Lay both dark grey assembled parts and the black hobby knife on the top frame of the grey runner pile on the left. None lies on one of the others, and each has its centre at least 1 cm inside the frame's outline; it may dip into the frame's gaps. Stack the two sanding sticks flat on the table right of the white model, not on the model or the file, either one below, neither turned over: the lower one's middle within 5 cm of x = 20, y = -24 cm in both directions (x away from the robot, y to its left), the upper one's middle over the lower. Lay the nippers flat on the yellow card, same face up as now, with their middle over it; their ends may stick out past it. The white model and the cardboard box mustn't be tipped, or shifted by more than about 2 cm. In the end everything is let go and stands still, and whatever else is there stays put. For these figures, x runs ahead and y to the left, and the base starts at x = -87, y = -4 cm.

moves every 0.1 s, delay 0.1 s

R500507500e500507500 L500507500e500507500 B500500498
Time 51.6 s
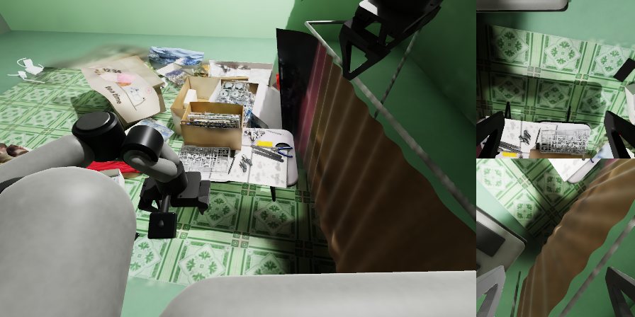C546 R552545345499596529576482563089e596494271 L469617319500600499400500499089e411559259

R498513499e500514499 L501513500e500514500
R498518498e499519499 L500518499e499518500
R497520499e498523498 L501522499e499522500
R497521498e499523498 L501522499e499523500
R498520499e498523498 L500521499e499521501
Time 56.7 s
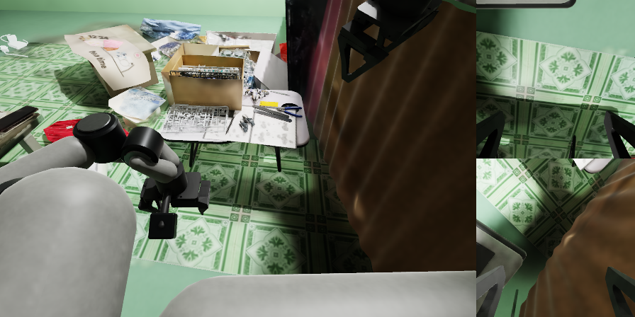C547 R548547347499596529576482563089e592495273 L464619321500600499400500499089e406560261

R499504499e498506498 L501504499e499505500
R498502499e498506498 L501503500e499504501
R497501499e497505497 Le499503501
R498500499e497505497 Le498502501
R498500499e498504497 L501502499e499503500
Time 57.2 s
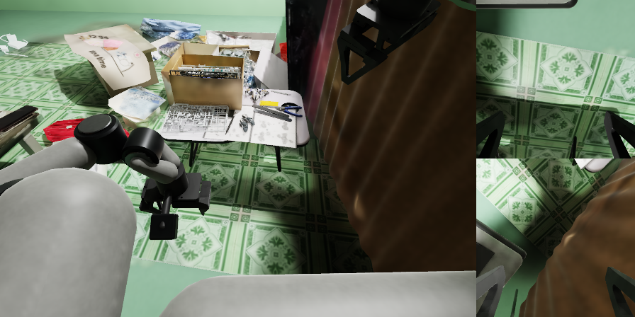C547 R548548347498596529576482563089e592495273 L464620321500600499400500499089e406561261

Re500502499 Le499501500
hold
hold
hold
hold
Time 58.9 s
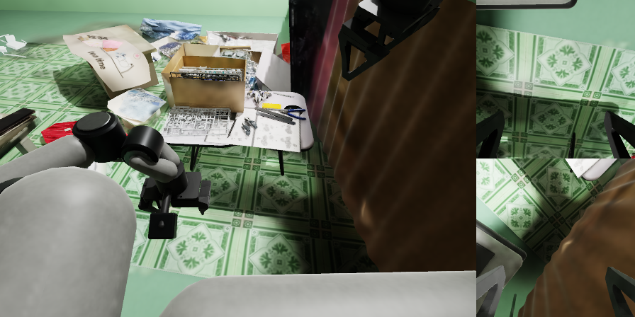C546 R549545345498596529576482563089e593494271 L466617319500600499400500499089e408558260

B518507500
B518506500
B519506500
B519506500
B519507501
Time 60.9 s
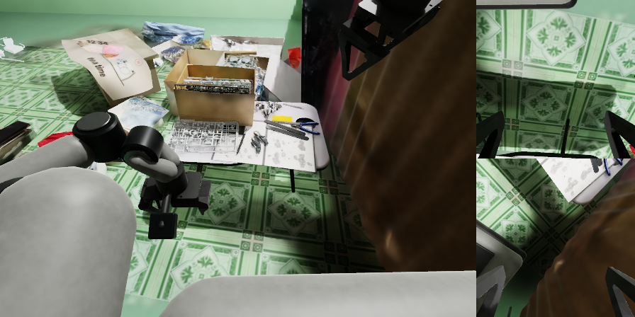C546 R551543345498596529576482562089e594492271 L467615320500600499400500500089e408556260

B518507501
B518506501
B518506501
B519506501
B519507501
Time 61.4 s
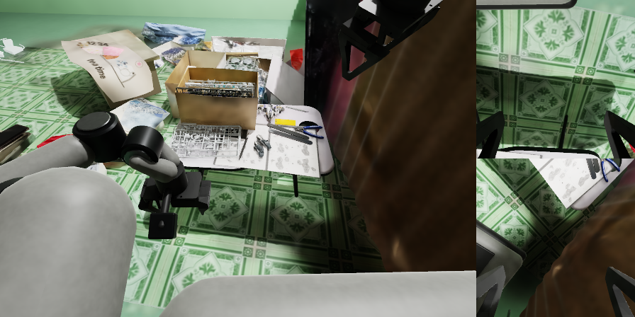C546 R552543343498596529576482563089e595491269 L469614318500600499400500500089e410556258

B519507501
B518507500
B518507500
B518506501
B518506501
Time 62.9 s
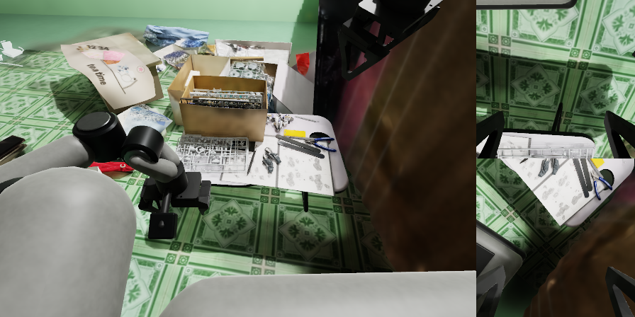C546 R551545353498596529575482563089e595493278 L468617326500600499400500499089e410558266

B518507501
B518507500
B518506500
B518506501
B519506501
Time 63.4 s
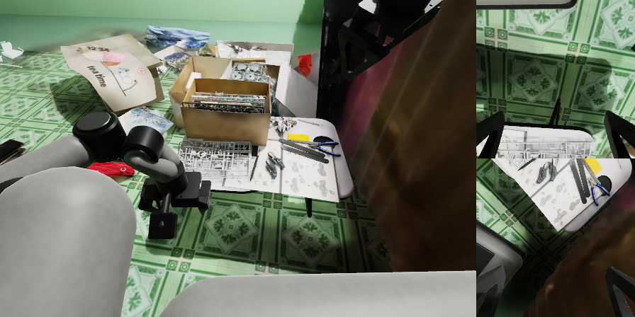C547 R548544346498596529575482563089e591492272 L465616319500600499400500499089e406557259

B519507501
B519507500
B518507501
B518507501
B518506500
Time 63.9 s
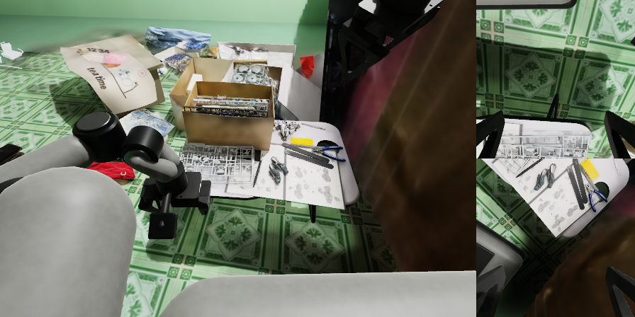C546 R551544348498596529576482563089e595492274 L468616322500600499400500499089e409557262

B518506501
B519506501
B519507501
B519507501
B519507501
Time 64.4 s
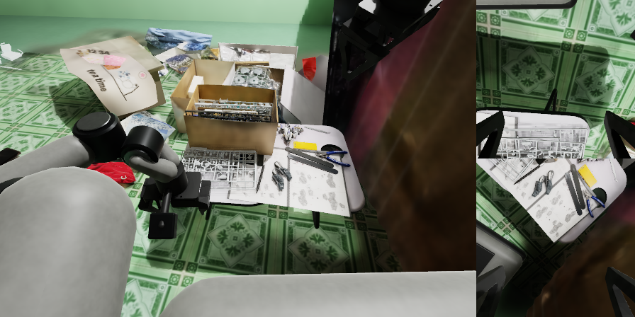C546 R555548350498596529575482563089e599496275 L472620323500600499400500499089e414561263

B518507501
B518506500
B518506500
B518506501
B518506501
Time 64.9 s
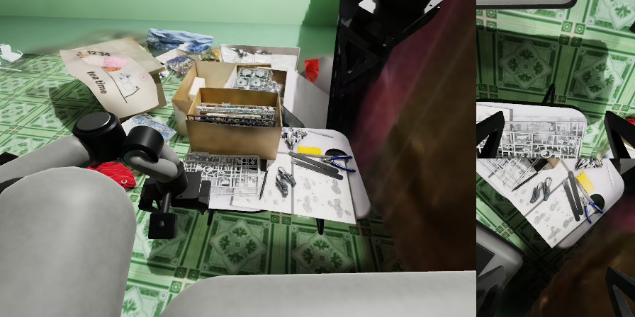C546 R548543345498596529575482563089e592491271 L465614319500600499400500499089e407556259

B518507500
B519507500
B519507501
B519507501
B519506501
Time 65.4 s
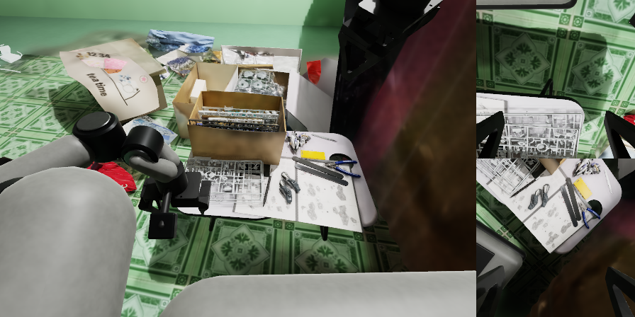C546 R549546342498596529576482563089e592494268 L465618316500600499400500500089e407559257

B518506501
B518506501
B518506501
B518507500
B518507500
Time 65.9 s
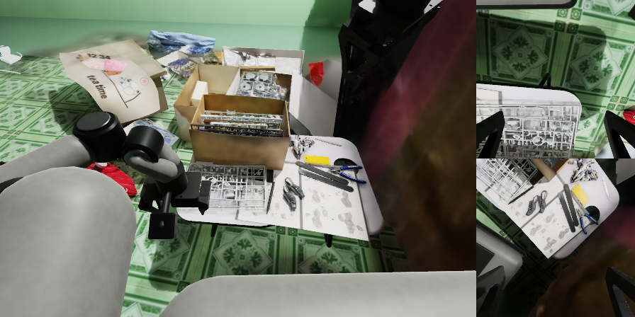C546 R551543346498596529576482563089e595491272 L468614321500600499400500500089e409555261

B519507501
B519507501
B519506501
B518506501
B518506500
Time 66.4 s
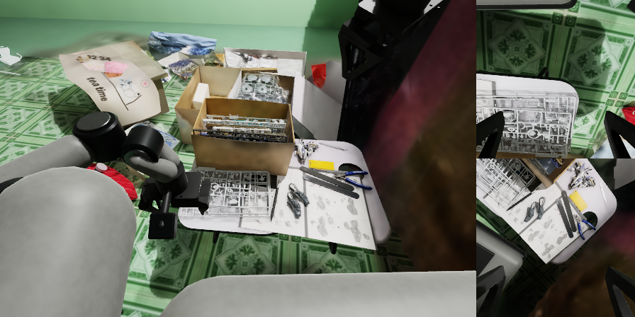C546 R552541349498596529575482564089e597490275 L469613322500600499400500498089e412554261

B518506500
B518507501
B519507501
B519507501
B519507501
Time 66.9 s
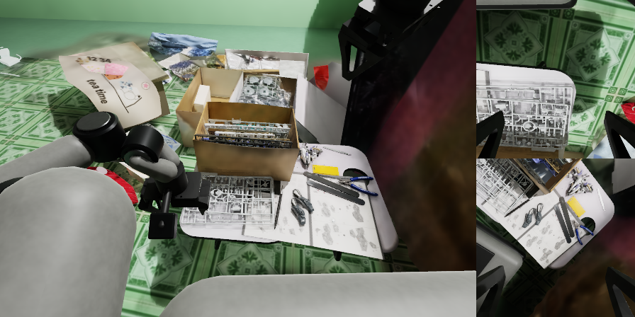C546 R554541344499596529576482562089e597489269 L470613319500600499400500501089e411554260

B519506500
B518506500
B518506501
B518507501
B518507501
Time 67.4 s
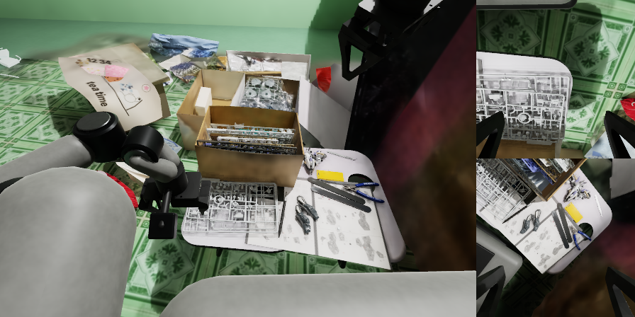C546 R551545346498596529576482563089e595493271 L468617319500600499400500499089e410558259

B518507501
B519506501
B519506500
B519506500
B519507501
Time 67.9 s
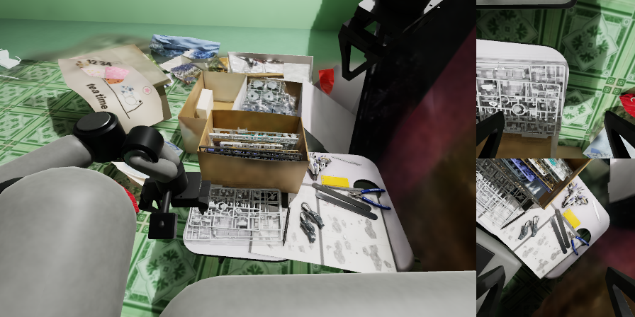C546 R554544349498596529576482562089e597492274 L470616324500600499400500500089e411557264

B518507501
B518507501
B518506501
B518506500
B518506500
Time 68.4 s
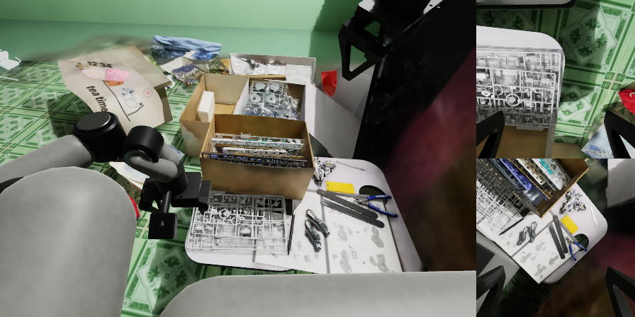C547 R549545347498596529576482563089e593494273 L466617321500600499400500499089e408558261

B519507501
B519507501
B519507501
B519507500
B518506500
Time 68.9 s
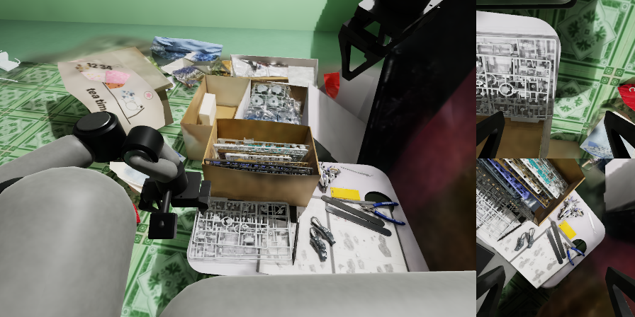C546 R553545345498596529576482562089e596493270 L469616319500600499400500500089e410557260

B518506501
B518506501
B518506501
B518507501
B519507500
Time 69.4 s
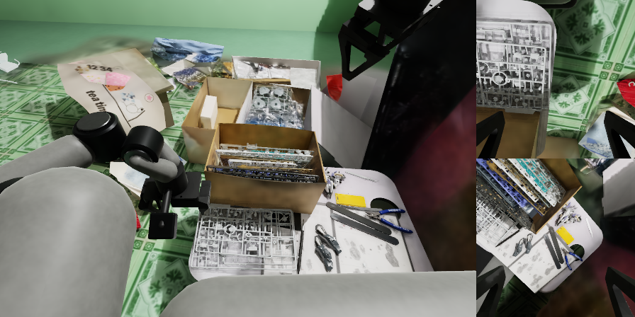C546 R550543347498596529576482563089e594492272 L467615320500600499400500499089e409556260

B519507500
B519507501
B519506501
B514505500
B509503500
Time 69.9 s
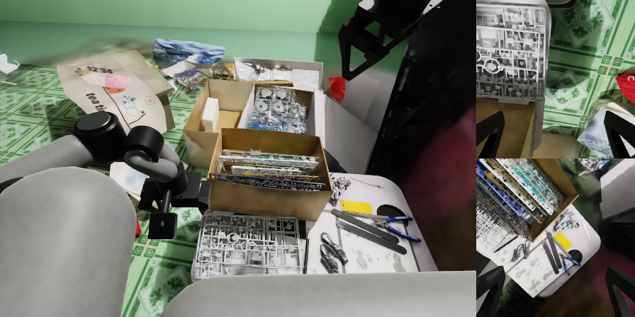C546 R551541345498596529575482563089e595489270 L468613318500600499400500499089e410554257

hold
hold
hold
hold
L510503498500499500460
L520505495500498500460
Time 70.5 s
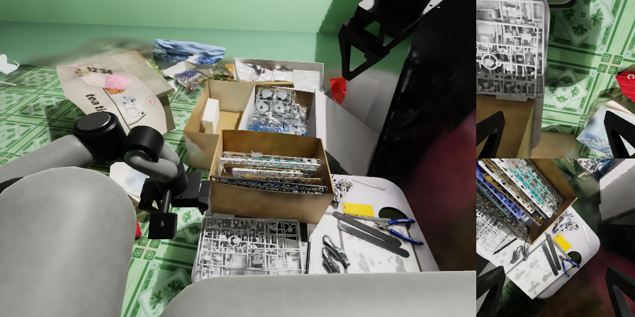C546 R552545344498596529576482563089e595493270 L469617318500600498400500498074e411560259

L539509489500498500467e510519508
L551512487501497500488e516528512
L561510488502496499500
L565510489502496499500
L567510487501496499500e528514530
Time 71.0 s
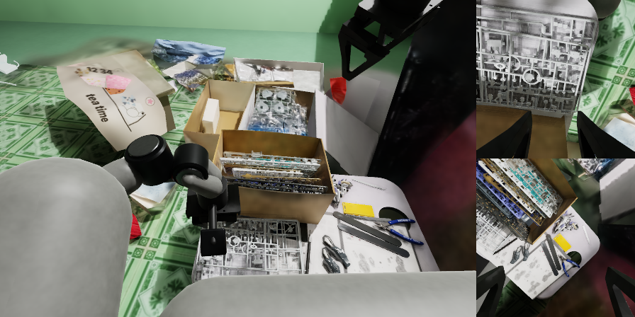C546 R552545344498596529576482563089e595493270 L495623310501600497400500491040e420570265

L564508491502495500500e531509534
L562509495503495500500
L566509491503496499500
L567511488502495499500e547512534
L566510488502496499500e552509533
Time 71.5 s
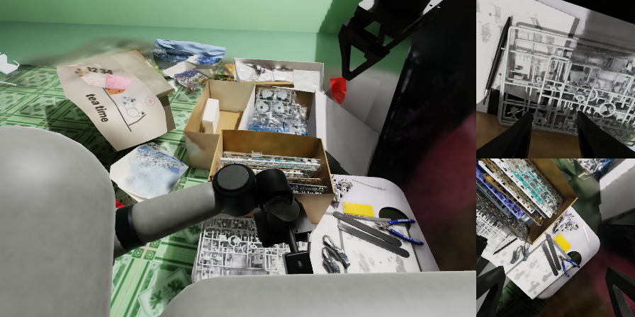C546 R552545344498596529576482563089e595493270 L527630303499600497402499481040e438578280

L564508491503496499500
L565508489502496499500
L555511487501497499500e550507516
L544512488501498499500
L527519496
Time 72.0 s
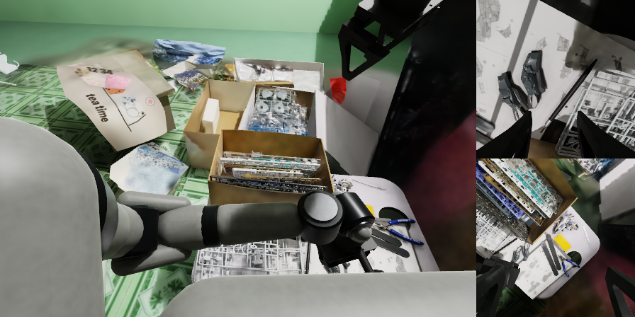C546 R552545344498596529576482563089e595493270 L554635299499600499404498473040e461582290

L514529498e514499504
L505527494e508493507
L500518498
L504505502
L503502498
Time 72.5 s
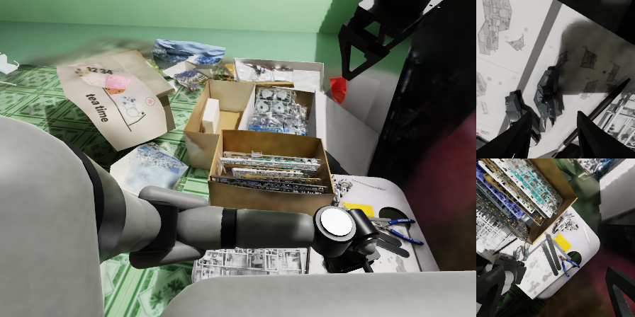C546 R552545344498596529576482563089e595493270 L557645299499600500404499472040e466581292

L502502497
L502502497
L502502497
L502502497
L502502497
L501502499
hold
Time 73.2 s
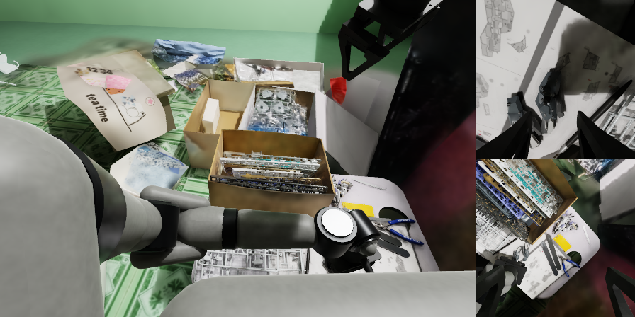C546 R552545344498596529576482563089e595493270 L557645298500600500404500473040e467581292

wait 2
L501505500
L502508500
L502515500
L502520498e507496504
L500518499e506493506
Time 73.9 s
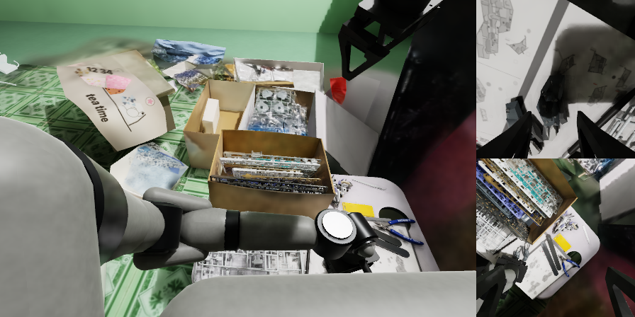C546 R552545344498596529576482563089e595493270 L558651298500600500404500473040e468582292

L499510501
L502503505
L501503502
L501502501499499500494
L500501500500499500494e503493506
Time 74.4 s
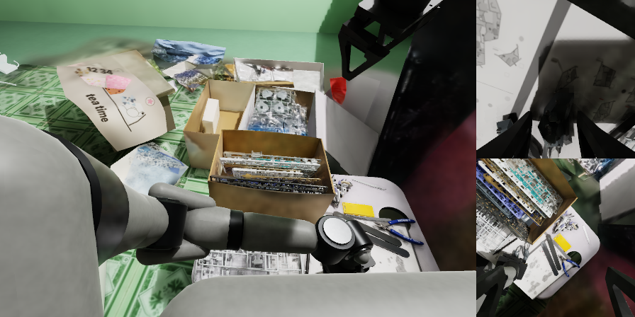C546 R552545344498596529576482563089e595493270 L557654298499600500404499473038e469580293

L500500500500500500488e503491507
L500499502500500500488
L500500503500500500488
L500501502500500500494
L500500503500499500494
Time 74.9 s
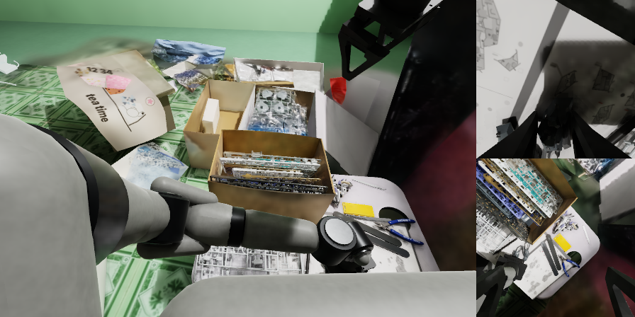C546 R552545344498596529576482563089e595493270 L557654298499600500404499473030e470578294

L500500502500499500494
L500500501500499500504
L500491501
L500482501
L501468501
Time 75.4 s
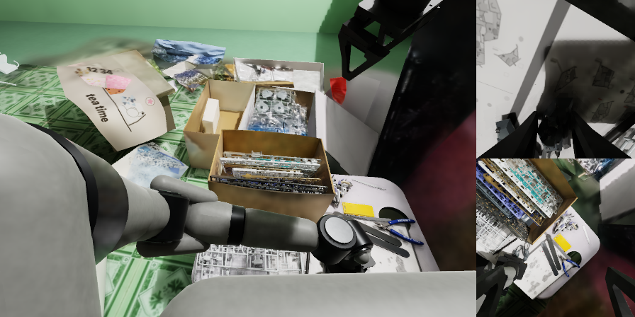C546 R552545344498596529576482563089e595493270 L558651298500600500404500473030e469576295

L498462501
L485471505500502500500e485473513
L473483506500504500500e476470511
L454495512501506501500
L443500509500508501500
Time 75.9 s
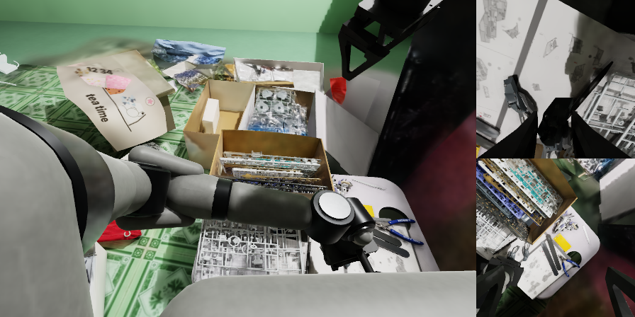C546 R552545344498596529576482563089e595493270 L549638300500600500402500478030e459565298

L435503512500508501500
L434502514500507501500
L435500514500507500500
L436499515501508500500
L436499515501508500500
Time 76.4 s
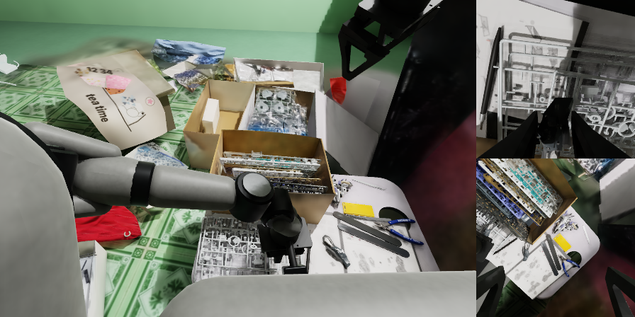C546 R552545344498596529576482563089e595493270 L517639305500600499400499494030e437550291

L437499515501507500500
L443499514501507501500e474480475
L448500514501506501500e479485478
L460505512501504500500
L468511505500503501500
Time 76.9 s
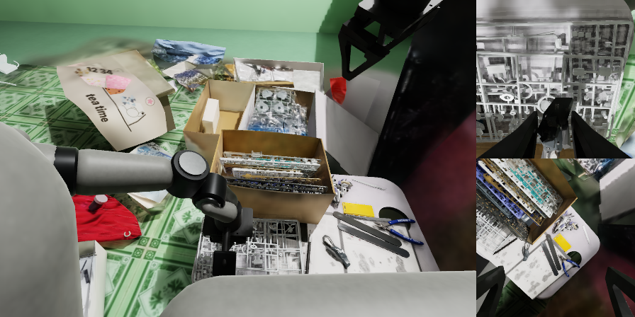C546 R552545344498596529576482563089e595493270 L490639311500600499400500506030e425539281

L484517503
L495523501
L499521498
L503515497
L503508498
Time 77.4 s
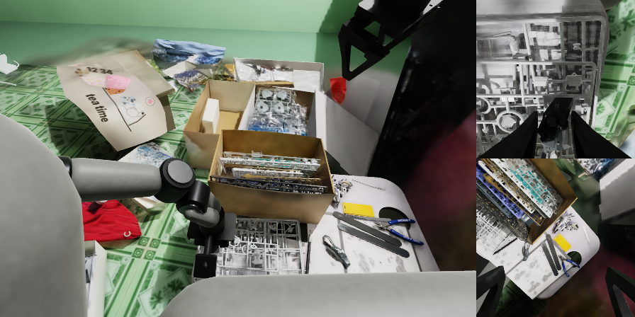C546 R552545344498596529576482563089e595493270 L486646312499600499400499507030e424541280

L501505498
L501503499
L501503499
L501503499
L500503499
L500503499
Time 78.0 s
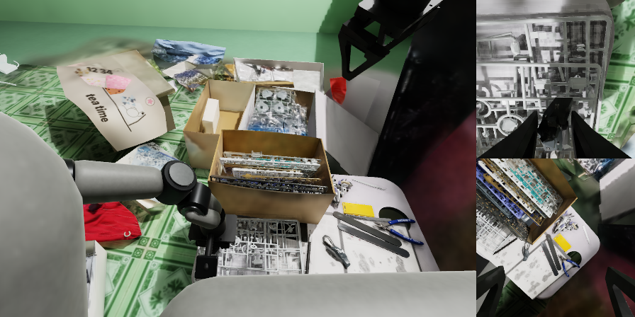C546 R552545344498596529576482563089e595493270 L486647312499600499400499507030e425542281

L500502499
hold
hold
L500501500500500500515
L500501500500500500515
L500501499500500500510
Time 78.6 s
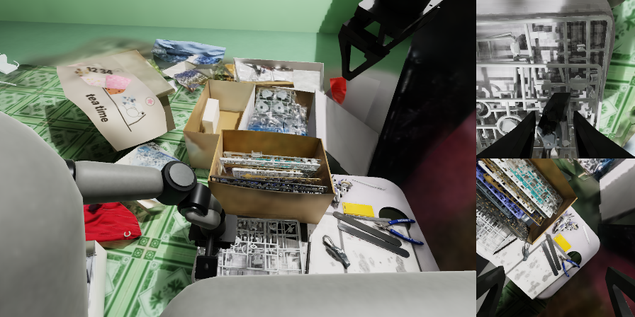C546 R552545344498596529576482563089e595493270 L486647312499600499400499507042e424542280

L500500500
L500491500
L500482500
L505473499500500500506
L506468499500499500506
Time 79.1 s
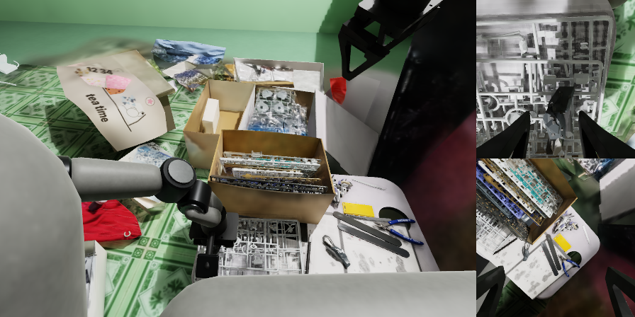C546 R552545344498596529576482563089e595493270 L487642312501600500400501507045e425540281

L521477499500495500500
L533488500500491501500
L551495499500489500500
L563497495499489499500
L567498494499488499500e527543523
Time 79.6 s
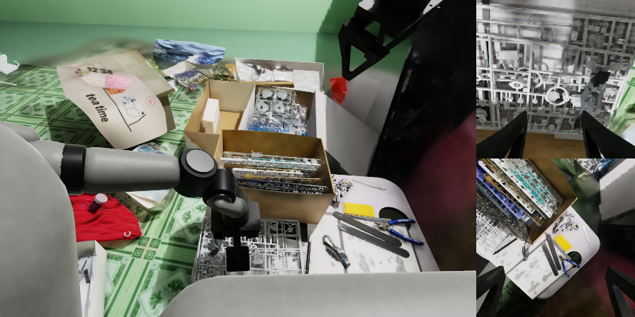C546 R552545344498596529576482563089e595493270 L504636312498600501400499490048e430543285

L568498494499488499500e532546521
L568500492499488498500
L566500494500488499500
L563500498500487500500
L565499495499488499500
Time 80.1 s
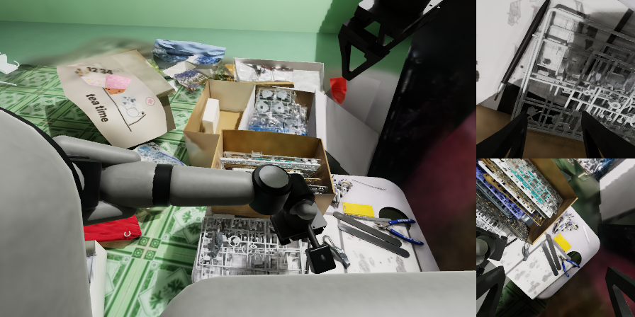C546 R552545344498596529576482563089e595493270 L537636311499600501406499466048e449561296

L560499494499489499500
L554499495499490499500e554508510
L542504495499492500500e545501508
L532510492499495501500
L518519494
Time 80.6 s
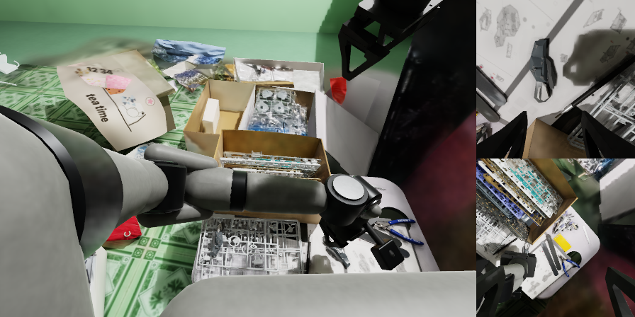C546 R552545344498596529576482563089e595493270 L561637312499600501414500449048e471569300

L507528494
L500526495e506504498
L499519496e505499500
L501507495
L500501498
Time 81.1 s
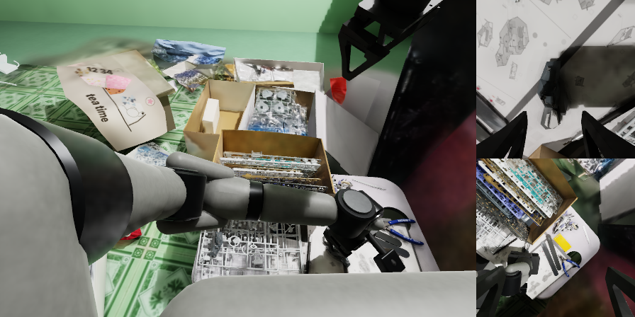C546 R552545344498596529576482563089e595493270 L563646310500600500414500449048e477571299

L498502498
L499502497
L498502497
L498502497
L499502498
L499502498
